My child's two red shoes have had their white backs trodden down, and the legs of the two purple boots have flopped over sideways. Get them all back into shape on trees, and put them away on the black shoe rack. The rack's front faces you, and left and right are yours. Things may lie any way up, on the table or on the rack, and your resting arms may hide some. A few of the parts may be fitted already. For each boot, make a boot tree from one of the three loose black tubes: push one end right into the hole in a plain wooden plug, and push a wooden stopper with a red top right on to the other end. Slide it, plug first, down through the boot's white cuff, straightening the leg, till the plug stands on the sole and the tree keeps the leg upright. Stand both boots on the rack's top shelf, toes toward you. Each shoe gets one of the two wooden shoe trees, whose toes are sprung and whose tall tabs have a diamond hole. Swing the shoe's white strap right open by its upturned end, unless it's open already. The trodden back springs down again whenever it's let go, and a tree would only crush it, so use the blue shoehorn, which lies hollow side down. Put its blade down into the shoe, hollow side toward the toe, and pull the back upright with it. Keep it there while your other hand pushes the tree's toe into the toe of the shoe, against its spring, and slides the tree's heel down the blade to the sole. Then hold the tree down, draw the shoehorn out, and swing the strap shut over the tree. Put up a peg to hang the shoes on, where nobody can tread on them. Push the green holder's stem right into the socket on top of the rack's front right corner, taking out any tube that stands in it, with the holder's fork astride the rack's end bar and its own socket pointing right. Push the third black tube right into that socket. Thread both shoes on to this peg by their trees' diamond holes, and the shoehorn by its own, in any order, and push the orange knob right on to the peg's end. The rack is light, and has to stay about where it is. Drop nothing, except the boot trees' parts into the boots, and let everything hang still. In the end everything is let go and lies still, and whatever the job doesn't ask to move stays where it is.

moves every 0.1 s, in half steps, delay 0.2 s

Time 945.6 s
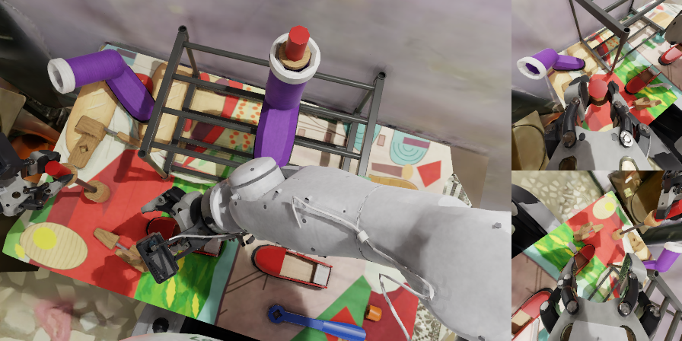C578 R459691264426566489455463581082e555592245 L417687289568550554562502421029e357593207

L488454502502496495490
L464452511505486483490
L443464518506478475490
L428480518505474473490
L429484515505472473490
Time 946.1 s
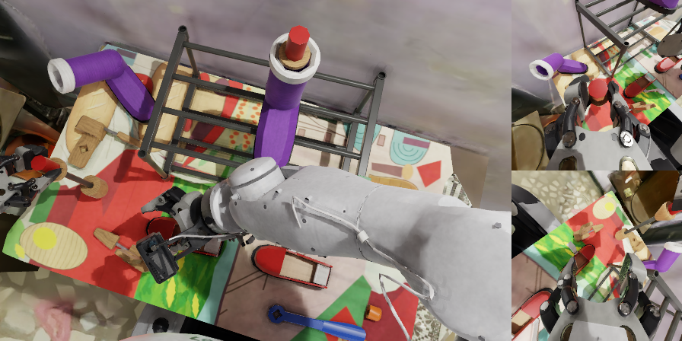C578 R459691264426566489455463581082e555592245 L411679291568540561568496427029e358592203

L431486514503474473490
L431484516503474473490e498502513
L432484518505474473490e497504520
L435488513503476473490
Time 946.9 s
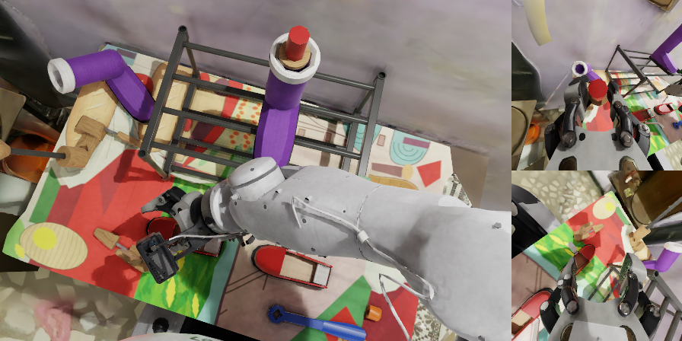C578 R459691264426566489455463581082e555592245 L384672298550510586584468455029e357596206

L447496523504476471490
L450500526503476473490
L455504529503476473490
L458504532505474473490e501516551
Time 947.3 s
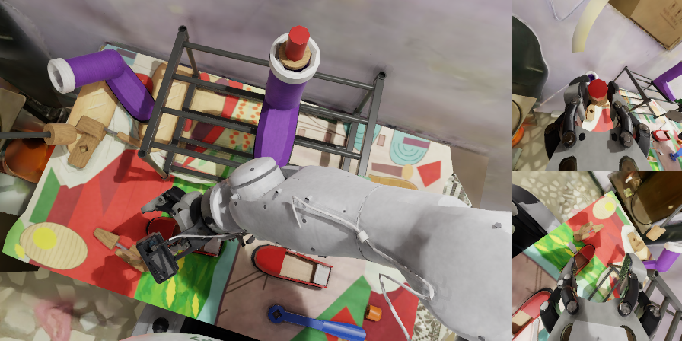C578 R459691264426566489455463581082e555592245 L374671302536500593583453468029e357599211

L479504518503486484490e501510533
L485508516500490487490
L473508520500484483490
L478504523502486482490
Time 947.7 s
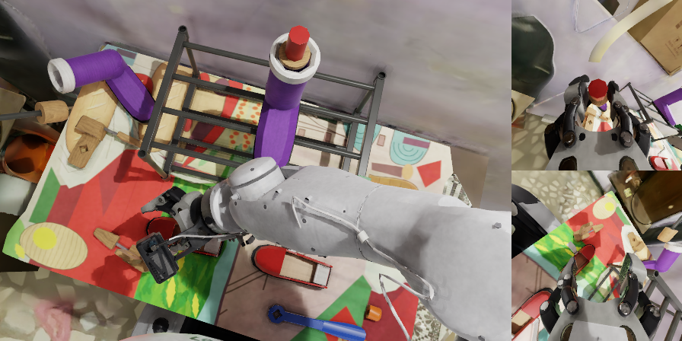C578 R459691264426566489455463581082e555592245 L366672308520494598578440480029e357602219

L490502512503494490490
L489502510502494493490
L487504511501492491490
L490500512501492491490
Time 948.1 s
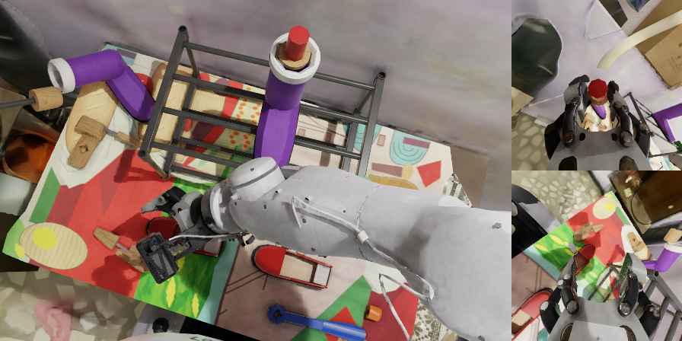C578 R459691264426566489455463581082e555592245 L362673311512491599573434485029e357603223

L491500510502494493490e501508502
L491500510502494493490
L487500511502492493490
L489500510502494493490
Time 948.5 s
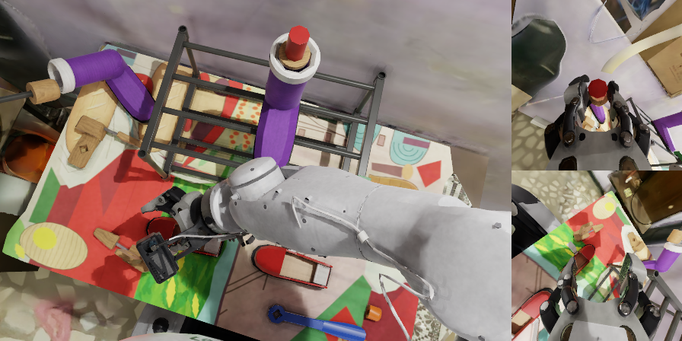C578 R459691264426566489455463581082e555592245 L360673313506490599570430489029e358604226

L494500506502496495490
hold
Le497502492
Le498502490
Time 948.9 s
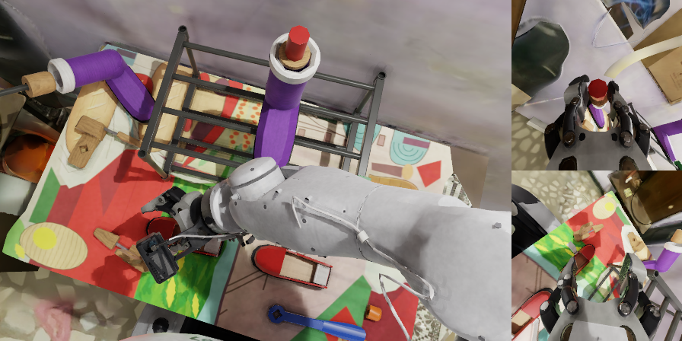C578 R459691264426566489455463581082e555592245 L359674314503489599568427490029e358605227

L496496501
hold
hold
hold
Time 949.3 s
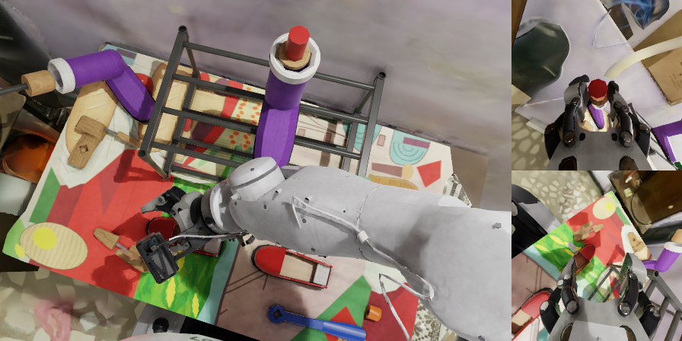C578 R459691264426566489455463581082e555592245 L359673314502489599568427490029e358605227

hold
hold
hold
hold
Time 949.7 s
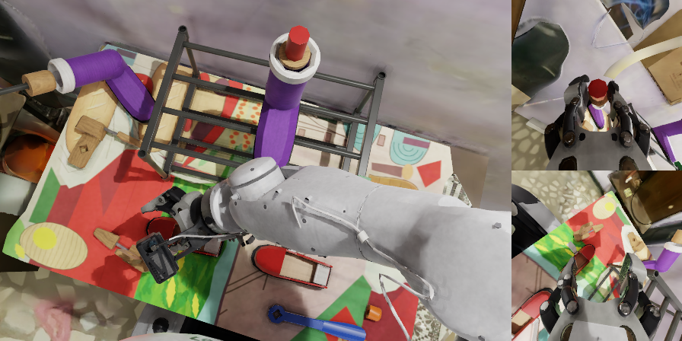C578 R459691264426566489455463581082e555592245 L359673315502489599568427490029e358605227

L508506505
L517512513
L528518520
L528522520
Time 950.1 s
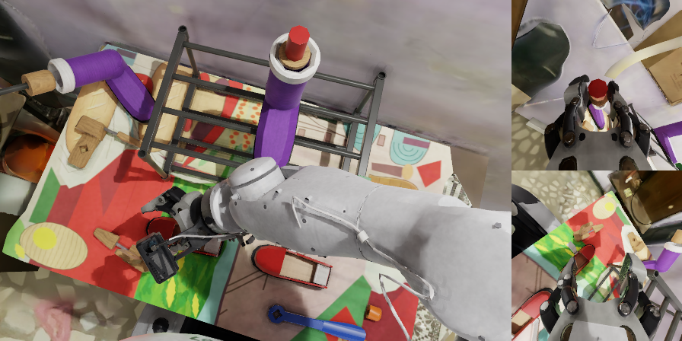C578 R459691264426566489455463581082e555592245 L360674316501488599568427491029e360606232

L537530525
L542536529
L553538534
L551538537498500501490
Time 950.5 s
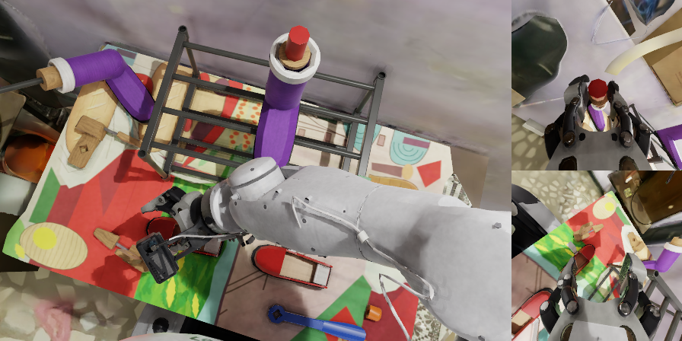C578 R459691264426566489455463581082e555592245 L366679321502488599568427490029e365608244

L534524524
L539488526490500512490
L548460538481498524490e455454423
L557436547481498524490e449458395
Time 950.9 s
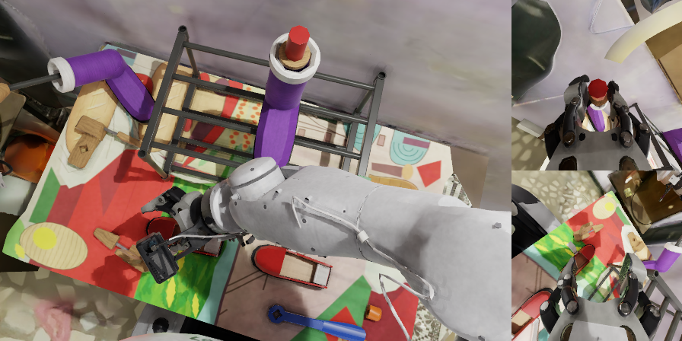C578 R459691264426566489455463581082e555592245 L375683327503493600572431493029e366611246

L555428546481498524490
L557430545480500526490
L562434548480500526490
L560446549483500523490
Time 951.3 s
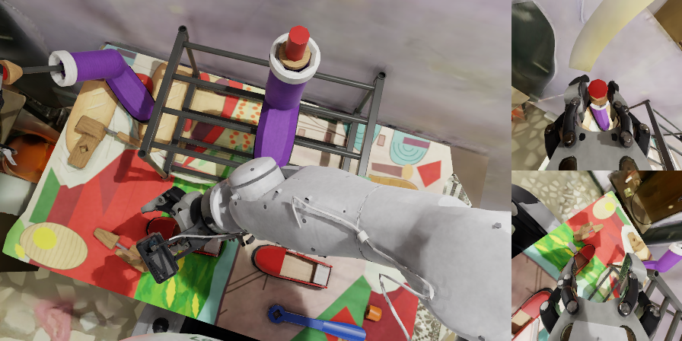C578 R459691264426566489455463581082e555592245 L386673336501512599585448505029e359604232

L559454545485502522490
L549466536487502517490
L551470537487502517490
L555474542484502521490
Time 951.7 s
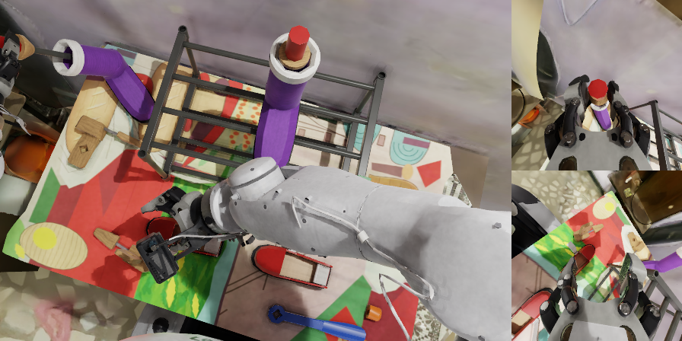C578 R459691264426566489455463581082e555592245 L396665344498525597593464511029e359604231

L551476537487502517490
L551480537487502517490
L556484544485500522490
L552484539487502517490
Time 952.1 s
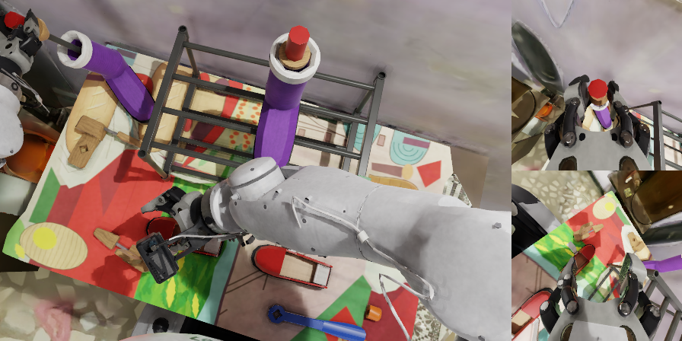C578 R459691264426566489455463581082e555592245 L404663351493536593597479515029e362603239

L552492539487502517490
L552502543483500523490
L549500536487502517490
L527522522495502510490
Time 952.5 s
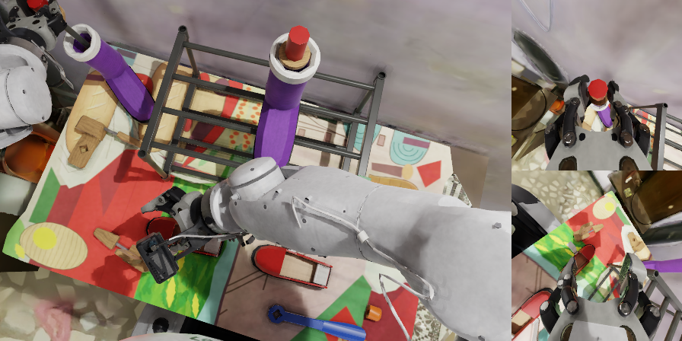C578 R459691264426566489455463581082e555592245 L415663359487546588599496516029e369602251

L510550511498500505490
L507544502
L504538499
L503538501
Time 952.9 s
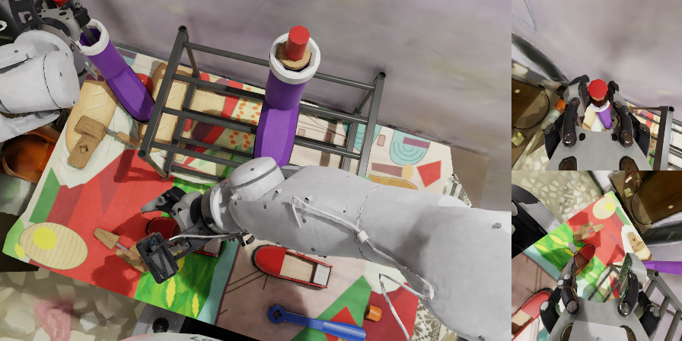C578 R459691264426566489455463581082e555592245 L418667362486548587599501516029e374602259

L502542499
L502526499
L504520499
L504520501e510496511
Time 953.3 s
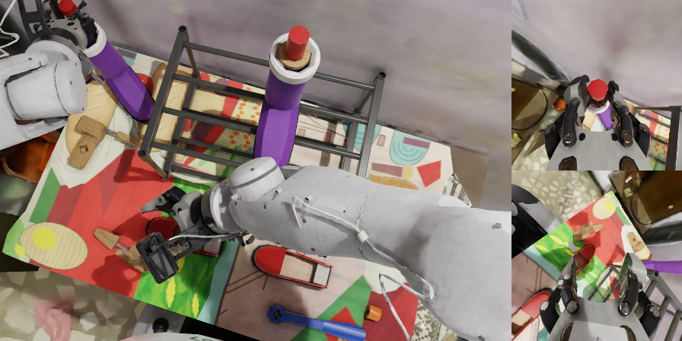C578 R459691264426566489455463581082e555592245 L418675362485548587599501516029e376604261

L504520501e513494512
L503514501
L502514499
L502516499
